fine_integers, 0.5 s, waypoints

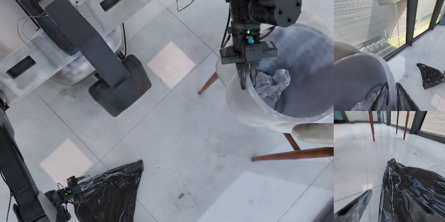R 301 -356 117, 20 68 -71, 96 -28 0, 58. L 424 213 714, 68 -34 -65, -58 -79 -19, 14. Camera 418 -17 1253, -12 11 -99, 66 75 0
30065,-35644,11709,-20308,-15296,-8470,5757,42377,21349,71365,25973,-9755,12733,1405

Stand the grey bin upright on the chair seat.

30060,-35635,11701,-20310,-15298,-8471,5788,47631,32864,70331,29113,-5122,13230,0
